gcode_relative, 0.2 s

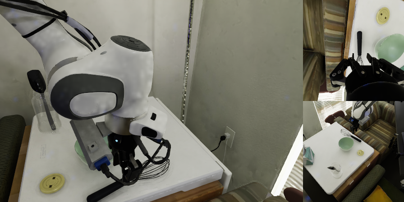R 615 -83 89, 5 15 -99, 41 90 16, 54. Camera 328 -347 492, 75 48 -45, 55 -83 4

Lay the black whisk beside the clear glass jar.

G91 G1 X-15.0 Y10.5 Z-5.6 A0.1 B0.2 C1.3 S54.3
